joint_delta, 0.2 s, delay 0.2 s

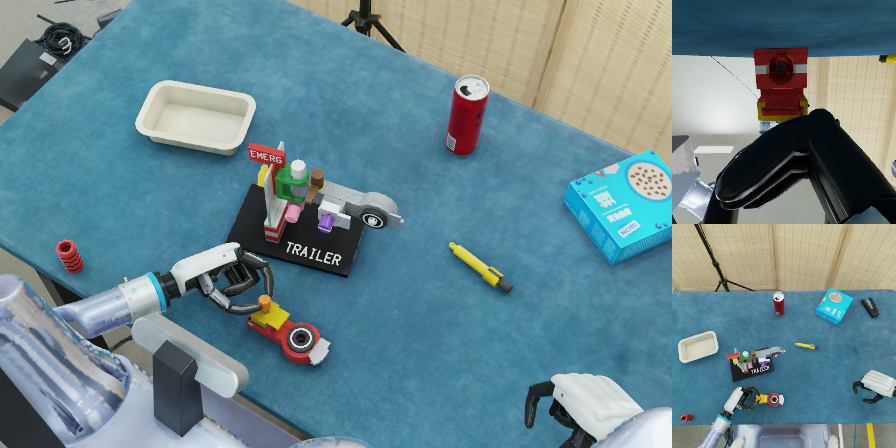R joints 42 -64 -24 -57 -119 78 57, 300 -316 130, -55 53 -65, 74 67 -7, 28, tips -23 94 113, -43 116 138, -31 76 72, -48 78 65, -63 79 55. L joints 3 -112 -24 -70 -53 -49 -230, 289 93 75, 2 -100 1, 100 2 3, 16, tips 8 96 109, 30 110 137, 28 79 84, 44 75 72, 59 76 62. Camera -125 -304 1135, 46 31 -83, 55 -83 0

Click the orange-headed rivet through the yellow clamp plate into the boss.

R500500500500500500500507t500500499i500499500 L494493504519503490491484t500500500i500501500l500500500
